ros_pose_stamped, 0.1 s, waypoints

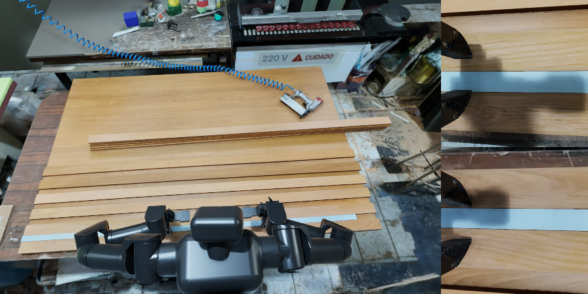R 220 -242 30, -1 1 -100, 100 1 -1, 44. L 221 256 33, 0 1 -100, -100 0 0, 43. Camera -108 -2 1424, 50 -3 -87, -6 -100 0
right_pose: {position: {x: 0.2195, y: -0.2424, z: 0.0304}, orientation: {x: -0.704, y: -0.710, z: 0.000, w: 0.004}}
right_gripper: {position: 0.0440}
left_pose: {position: {x: 0.2209, y: 0.2561, z: 0.0330}, orientation: {x: -0.708, y: 0.706, z: 0.001, w: 0.003}}
left_gripper: {position: 0.0435}

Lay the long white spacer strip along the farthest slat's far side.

right_pose: {position: {x: 0.2107, y: -0.2425, z: 0.0297}, orientation: {x: -0.705, y: -0.709, z: -0.002, w: 0.002}}
right_gripper: {position: 0.0434}
left_pose: {position: {x: 0.2098, y: 0.2557, z: 0.0322}, orientation: {x: -0.708, y: 0.706, z: -0.005, w: 0.005}}
left_gripper: {position: 0.0426}
